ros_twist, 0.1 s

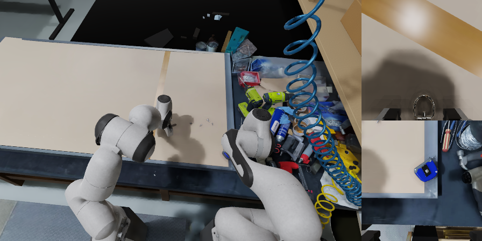R 330 -301 264, -1 2 -100, 0 -100 -2, 78. L 559 102 25, 0 3 -100, 88 47 1, 39. Camera -127 -40 1154, 55 3 -83, 9 -100 2

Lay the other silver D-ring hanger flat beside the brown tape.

right_twist: {linear: {x: 0.000, y: 0.000, z: 0.000}, angular: {x: 0.00, y: 0.00, z: 0.00}}
right_gripper: {position: 0.078}
left_twist: {linear: {x: -0.005, y: 0.004, z: -0.017}, angular: {x: 0.00, y: 0.00, z: 0.00}}
left_gripper: {position: 0.041}
